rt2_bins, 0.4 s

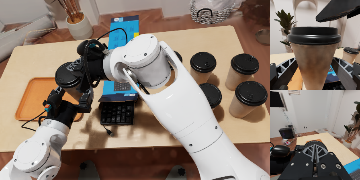R 450 48 301, 23 91 -34, 97 -24 0, 3. L 461 63 212, 98 -11 -14, -11 -99 0, 75. Camera 138 -210 703, 51 15 -84, 7 -99 -13

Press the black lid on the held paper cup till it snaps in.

0 129 128 105 128 128 128 249 128 128 128 128 128 128 57
